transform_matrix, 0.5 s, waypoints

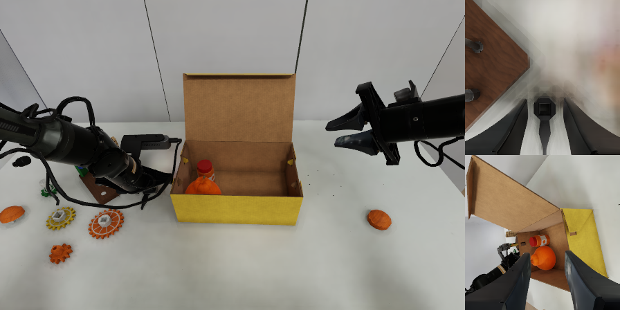R 385 -215 197, 50 66 -55, -19 -54 -82, 35. L 407 201 19, 41 -1 -91, -1 -100 1, 37. Camera 15 -16 491, 73 1 -68, -1 -100 -2
right matrix: 0.843 -0.192 0.502 0.385 -0.518 -0.539 0.664 -0.215 0.143 -0.820 -0.553 0.197; gripper: 0.035
left matrix: 0.913 -0.007 0.408 0.407 -0.004 -1.000 -0.010 0.201 0.408 0.007 -0.913 0.019; gripper: 0.037

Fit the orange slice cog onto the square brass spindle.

right matrix: 0.843 -0.192 0.502 0.385 -0.518 -0.539 0.664 -0.215 0.143 -0.820 -0.554 0.197; gripper: 0.034
left matrix: 0.916 0.067 0.395 0.398 0.064 -0.998 0.020 0.209 0.395 0.007 -0.919 0.047; gripper: 0.045
